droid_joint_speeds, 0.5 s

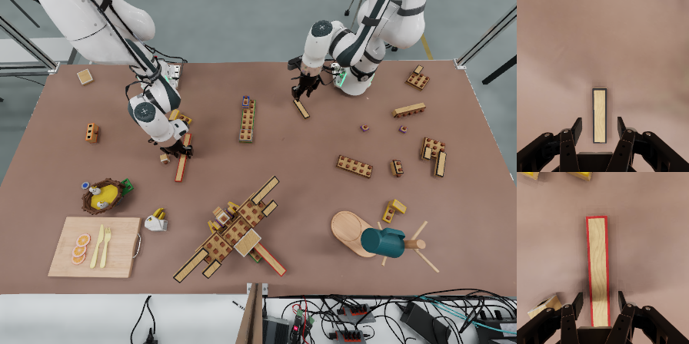R joints 5 17 16 -147 -14 163 -142, 408 -351 18, 0 0 -100, 7 100 0, 60. L joints -44 -13 -29 -171 -16 159 96, 121 234 80, 0 -1 -100, -45 89 0, 59. Camera 827 28 939, -34 -2 -94, 0 100 -2

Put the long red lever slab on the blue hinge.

[0.00, 0.01, 0.00, 0.01, 0.00, 0.00, 0.00, 0.78, 0.00, 0.00, 0.00, 0.00, 0.00, 0.00, 0.00, 0.34]
